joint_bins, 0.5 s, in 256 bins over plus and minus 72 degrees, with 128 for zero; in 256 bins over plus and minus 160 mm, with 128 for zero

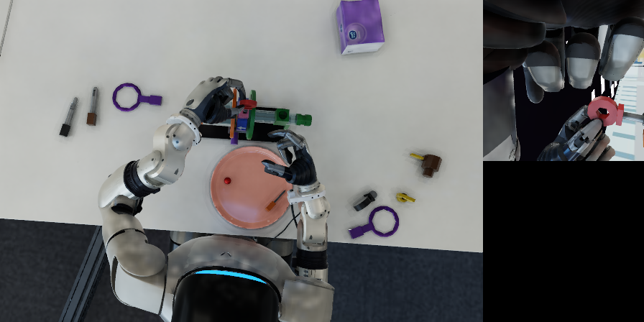R joints 15 -11 7 -23 12 -8 18, 244 -48 219, 2 96 28, -96 10 -28, 41, tips -15 -70 126, -15 -124 125, -1 -82 78, 13 -84 74, 29 -88 66. L joints -34 34 -26 -32 -1 67 -20, 329 11 198, 7 -93 -36, 100 6 5, 8, tips 23 80 129, 20 101 128, 20 80 83, 32 82 74, 44 86 63. Camera 132 -11 899, 12 2 -99, 13 -99 0

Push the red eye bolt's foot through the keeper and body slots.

128 128 128 128 128 128 128 132 128 128 128 128 128 128 128 128 128 128 128 128 128 128 128 130 128 127 130 129 125 129 0 128 128 128 128 128 128 128 128 128 128 128 128 128 128 128
